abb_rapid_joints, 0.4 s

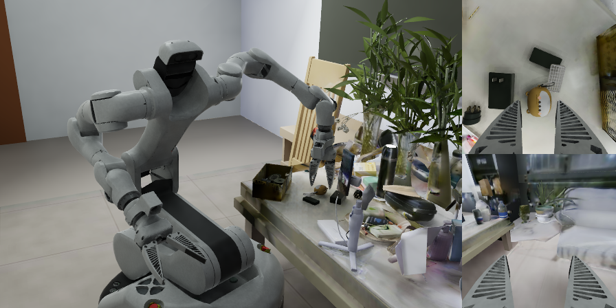R joints -126 9 8 -163 2 -18 10, 336 -267 174, 93 -2 -38, -2 -100 0, 119. L joints 158 53 -76 -101 -2 -6 -59, 82 656 49, 0 1 -100, -93 -36 -1, 69. Base. Camera 1149 -856 846, -69 64 -34, 68 73 0
T_ROB_R: MoveAbsJ [-126.3,9.0,7.8,-162.5,1.8,-18.0,10.4], vmax, fine, tool0;
T_ROB_R: g_MoveTo 119.0;
T_ROB_L: MoveAbsJ [157.8,53.2,-75.5,-101.3,-1.7,-6.3,-59.1], vmax, fine, tool0;
T_ROB_L: g_MoveTo 68.7;
Set_base [0.0,0.0,0.0];

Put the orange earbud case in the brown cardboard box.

T_ROB_L: MoveAbsJ [155.5,53.6,-73.2,-100.7,-0.4,-6.1,-58.9], vmax, fine, tool0;
T_ROB_L: g_MoveTo 69.9;
